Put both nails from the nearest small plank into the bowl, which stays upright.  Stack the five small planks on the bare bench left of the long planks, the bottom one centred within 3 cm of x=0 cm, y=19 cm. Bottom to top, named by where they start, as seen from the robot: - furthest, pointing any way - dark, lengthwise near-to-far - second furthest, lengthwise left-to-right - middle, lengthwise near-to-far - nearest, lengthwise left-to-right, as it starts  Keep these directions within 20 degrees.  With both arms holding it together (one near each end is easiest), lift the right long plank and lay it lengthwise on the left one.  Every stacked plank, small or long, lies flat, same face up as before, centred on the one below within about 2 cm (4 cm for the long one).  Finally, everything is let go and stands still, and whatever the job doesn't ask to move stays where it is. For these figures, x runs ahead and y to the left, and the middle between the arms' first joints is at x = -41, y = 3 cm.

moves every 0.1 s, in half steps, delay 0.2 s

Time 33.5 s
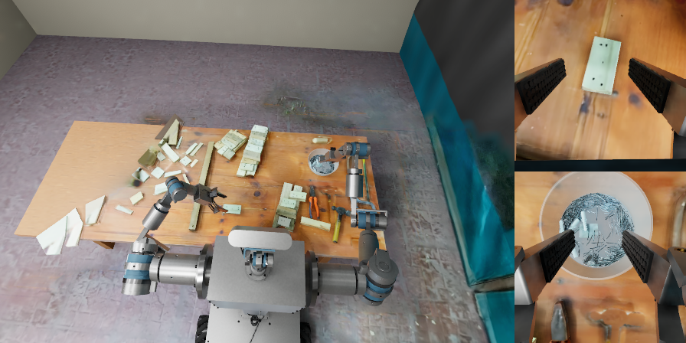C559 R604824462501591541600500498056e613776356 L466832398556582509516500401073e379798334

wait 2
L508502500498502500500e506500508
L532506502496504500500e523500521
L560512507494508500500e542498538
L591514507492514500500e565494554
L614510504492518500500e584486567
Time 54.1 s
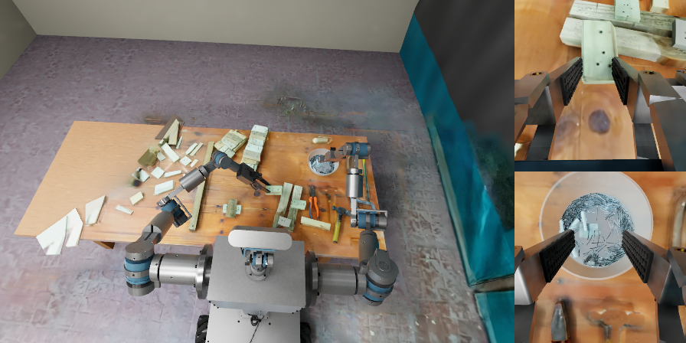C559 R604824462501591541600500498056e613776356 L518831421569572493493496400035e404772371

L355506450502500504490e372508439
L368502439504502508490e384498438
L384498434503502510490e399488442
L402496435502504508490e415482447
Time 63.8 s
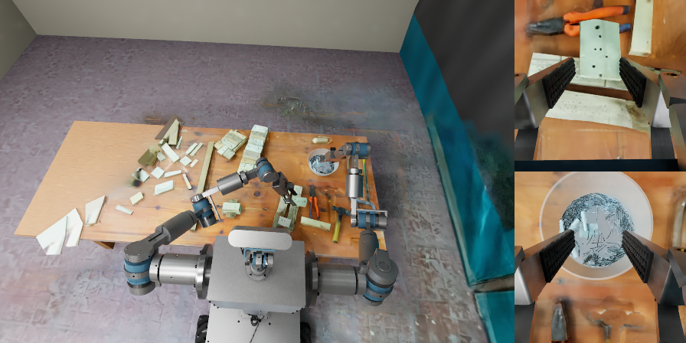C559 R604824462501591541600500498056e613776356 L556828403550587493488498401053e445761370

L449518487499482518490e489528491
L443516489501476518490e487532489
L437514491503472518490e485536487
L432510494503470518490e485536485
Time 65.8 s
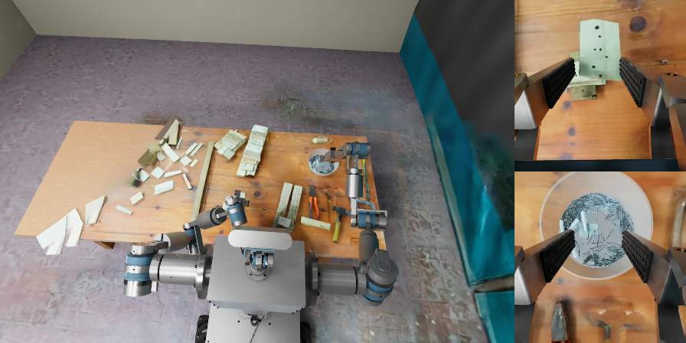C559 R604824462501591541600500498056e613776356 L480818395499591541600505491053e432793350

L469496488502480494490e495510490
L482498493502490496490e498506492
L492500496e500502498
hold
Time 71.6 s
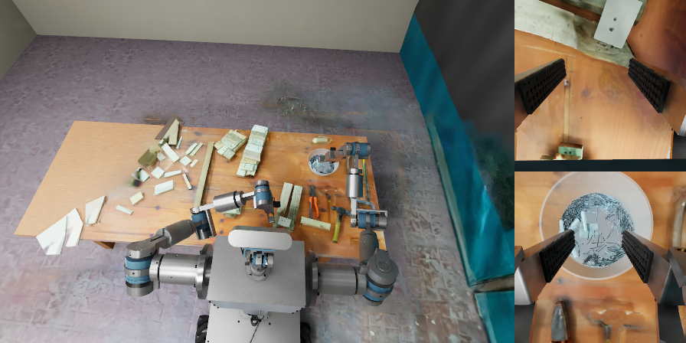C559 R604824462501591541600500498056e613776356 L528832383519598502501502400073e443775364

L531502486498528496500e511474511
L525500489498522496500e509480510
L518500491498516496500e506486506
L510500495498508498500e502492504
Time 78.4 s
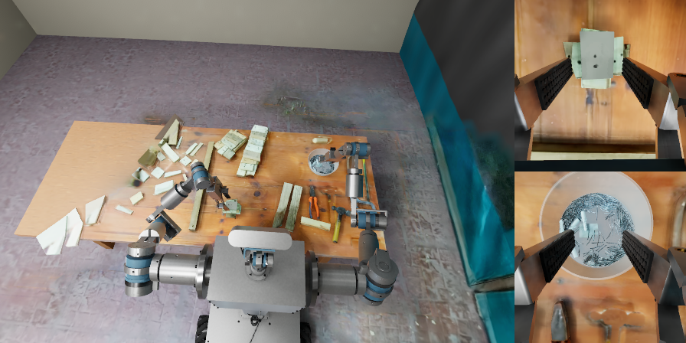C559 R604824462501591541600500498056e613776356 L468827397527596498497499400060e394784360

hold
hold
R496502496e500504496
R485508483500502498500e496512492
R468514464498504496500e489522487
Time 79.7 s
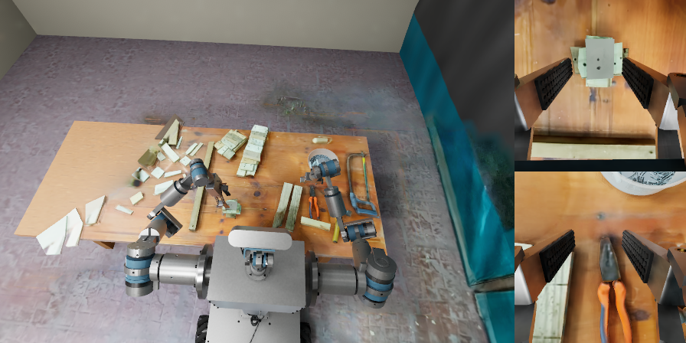C559 R578833429513592536599492486056e605791344 L469822398528596499497500400060e395782362

R422512352502508502500e471538448
R430506354504508506500e475536445
R442504367504506508500e477530449
R453500380502506508500e479524455
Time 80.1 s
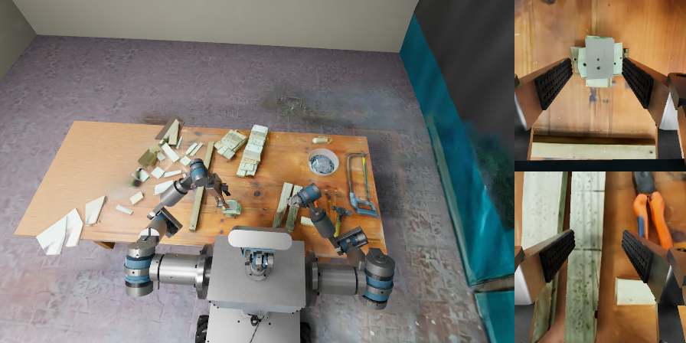C559 R560836397515592537597493478056e599800333 L469822398528596499497500400060e395782362

R464498402502506506500e482518463
R476496427502502506500e486514473
R488498457e493508482
R495500484e496502494
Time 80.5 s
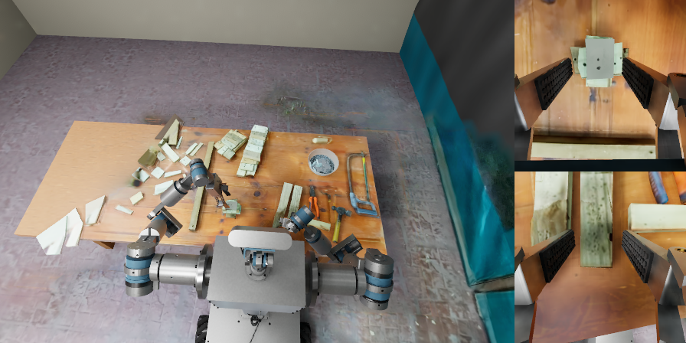C559 R550836374512591539597499474056e595805324 L469822398528596499497500400060e395782362

hold
hold
hold
hold
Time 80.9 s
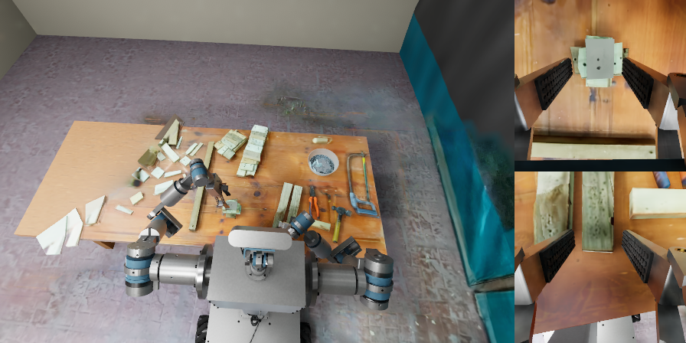C559 R549836371510591539597500474056e594806322 L469822398528596499497500400060e395782362

R500508498500502500500
R500516496
R500516494500502500500
R500516496
R500516500
R500514500
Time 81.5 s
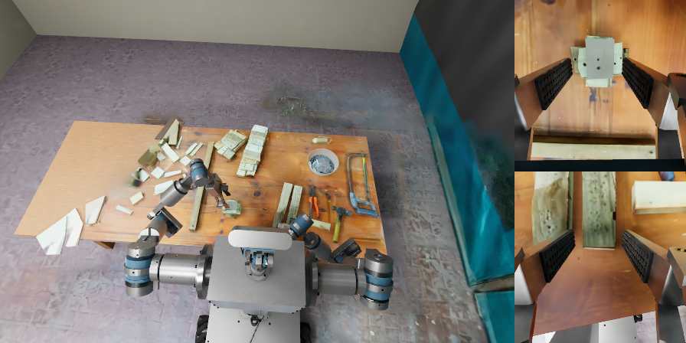C559 R549838370510591540596501473056e595807321 L469822398528596499497500400060e395782362

R500512500
R500510500
R500510500
R500508500
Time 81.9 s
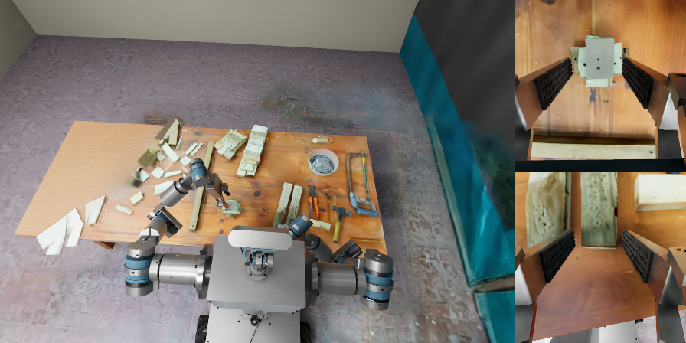C559 R548841370510591539596501473056e596807319 L469822398528596499497500400060e395782362

R502508500
R502506500
R500504500500500500460
R500502500500500500460
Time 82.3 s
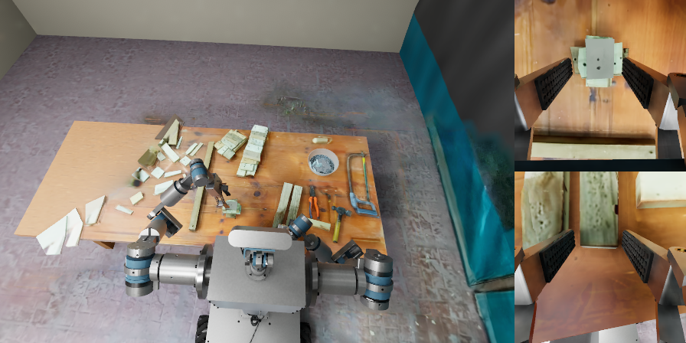C559 R549843370510591539596501473056e597808318 L469822398528596499497500400060e395782362

R500500500500500500460
R500500500500500500460
R500500500500500500460
R500494500498502492490
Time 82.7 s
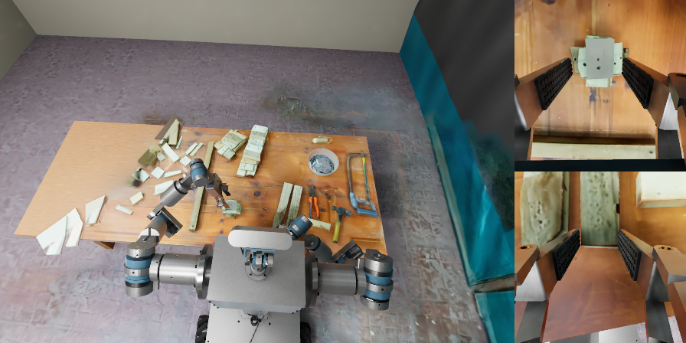C559 R548843370510591540596501473044e597808318 L469822398528596499497500400060e395782362

R500490500493506484490
R498492498491508478490
R498494500491508474490
R498494500490508472490
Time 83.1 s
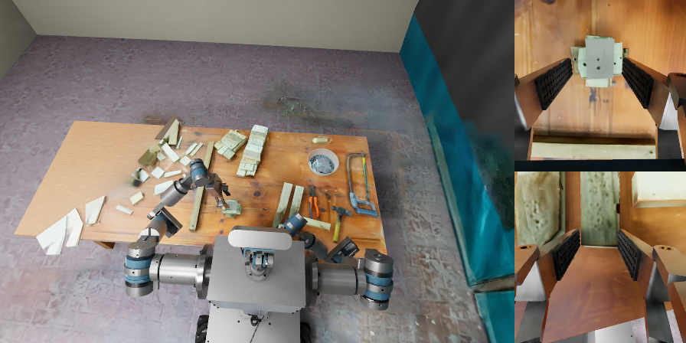C559 R549843369519591536595492470044e591806321 L469822398528596499497500400060e395782362

R496494500490508472490
R496494502493506476490
R494494502493504478490
R496498500493502484490
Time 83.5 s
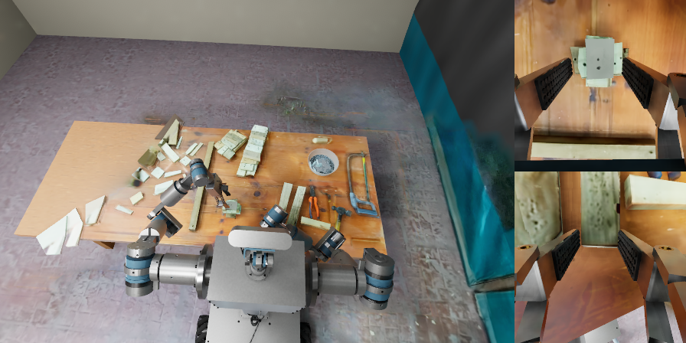C559 R548842370538588528590472466044e578800328 L469822398528596499497500400060e395782362

R496498500494500492490
hold
hold
hold
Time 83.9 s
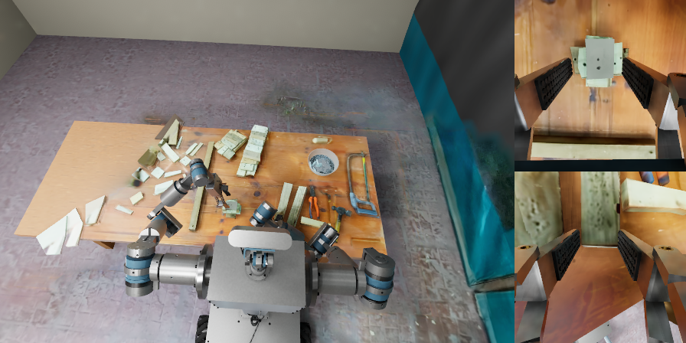C559 R548841370547585523586462466044e572797331 L469822398528596499497500400060e395782362

hold
L506502502e502500500
L524504507498490496500e510500501
L551508515494480492500e522502503
L577512522491472490500e534502506
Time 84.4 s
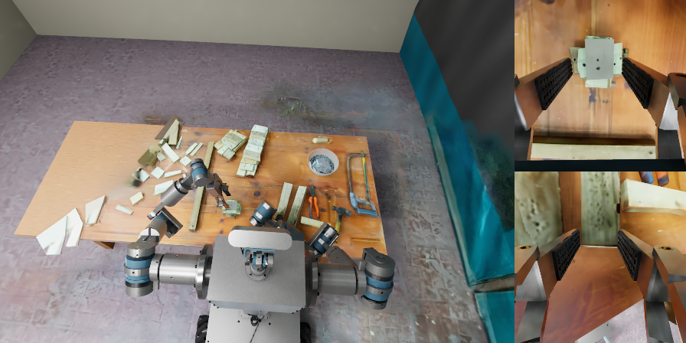C559 R548841370547585523586462466044e572797331 L470823398528596499499499400060e396782362

L598514527489464487500e544500508
L614516530487460485500e550500507
L624518533485456485500e561498509
L632518535483452485500e564496506
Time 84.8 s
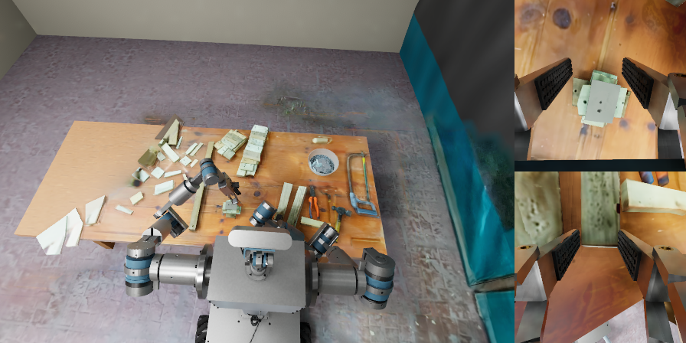C559 R548841370547585523586462466044e572797331 L487826402536593499523490403060e403783363

L638518532483450483500e568494506
L640516530483452483500e568492504
L636514528483454483500e570488502
L632510527485454485500e570486500
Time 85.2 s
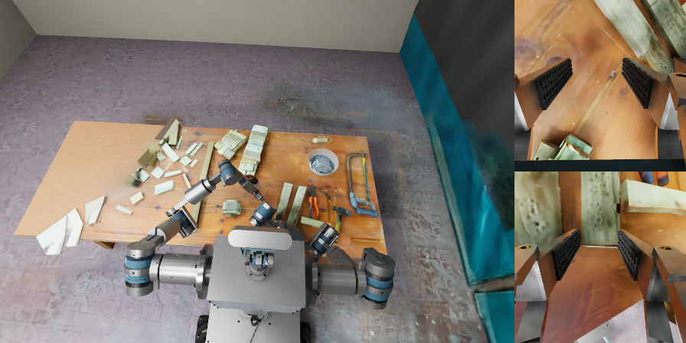C559 R548841370547585523586462466044e572797331 L515830409547588503555473420060e417782365

L623508523485458485500e566484498
L613504518487464485500e560482497
L599500514489468485500e554484495
L583498509489472487500e544486496
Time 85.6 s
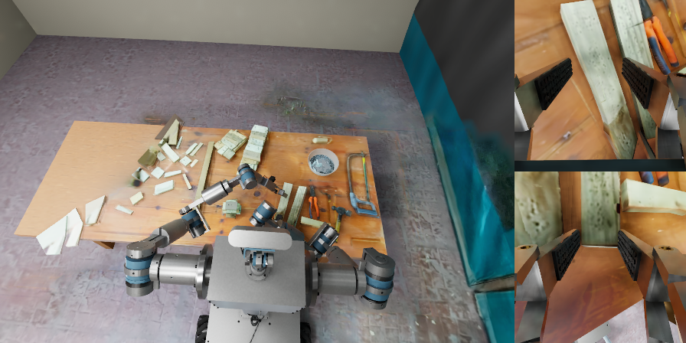C559 R548841370547585523586462466044e572797331 L542833415554583509574458447060e431779365

L569498508491478490500e540486496
L550496505496486492500e530488496
L528496502498492496500e516494497
L510498501e506498500
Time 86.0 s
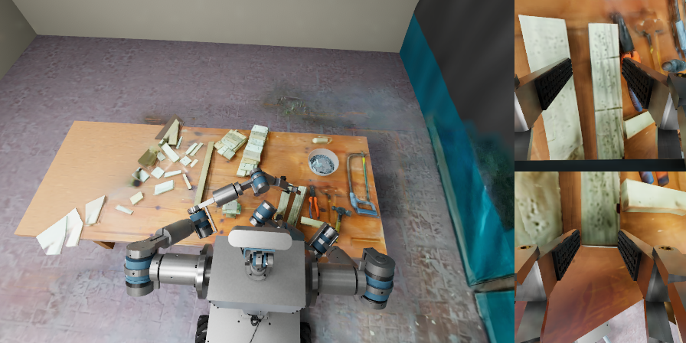C559 R548841370547585523586462466044e572797331 L557833417559580514578449465060e440776364

hold
hold
hold
hold
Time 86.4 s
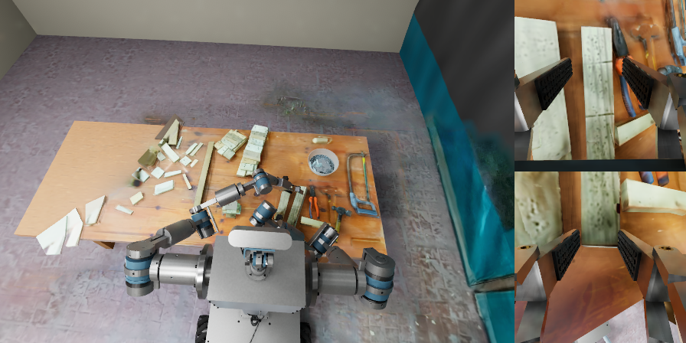C559 R548841370547585523586462466044e572797331 L561833417560579515579447468060e442775364

L506508508
L513514513
L515514515
L515514509
L514514503
L514514503
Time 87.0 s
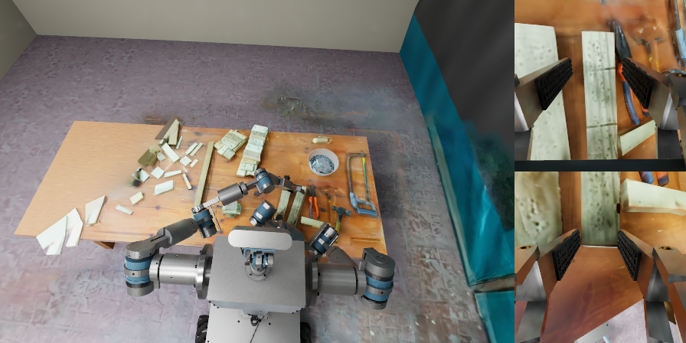C559 R548841370547585523586462466044e572797331 L563836420559579516579447468060e445773364

L514514503
L512514505
L512514505
L510510503e502488506
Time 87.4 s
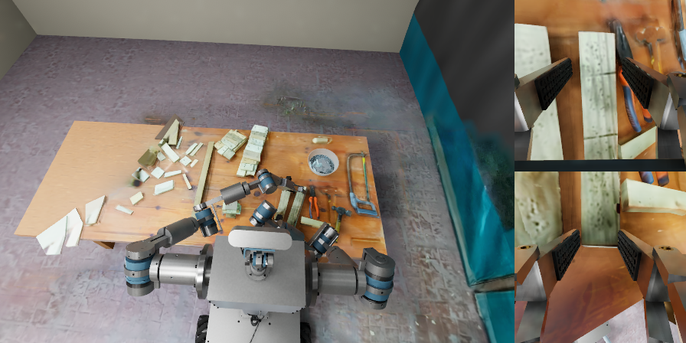C559 R548841370547585523586462466044e572797331 L566839421559579515579447468060e447770365

L506508502e502496502
L502504502500498498460e500504498
L500500500500498498460
L500502500500500500460
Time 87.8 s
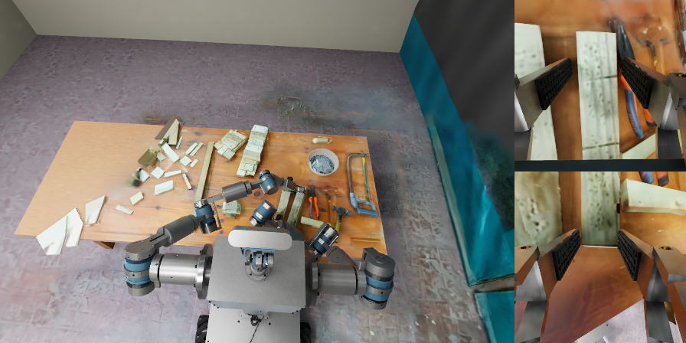C559 R548841370547585523586462466044e572797331 L568841421560579516579447468054e448766367

L500500500500500500460
L500500500500500500460
L500500500500500500460
R500492500 L500492500
